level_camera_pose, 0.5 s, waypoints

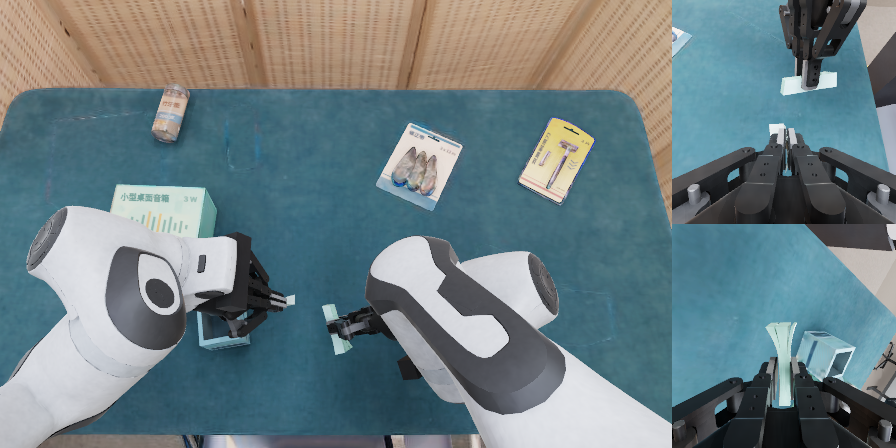R 17 729 120, -64 77 -1, -70 -59 -41, 11. L -84 692 147, 58 81 -2, 0 -2 -100, 2. Camera 859, 1 93 37, 100 -1 0
R504682280436577499430441459011 L479673287558581498500498400002

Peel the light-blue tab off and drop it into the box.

R506680282468595499418472451000 L463673284521598501514498401000
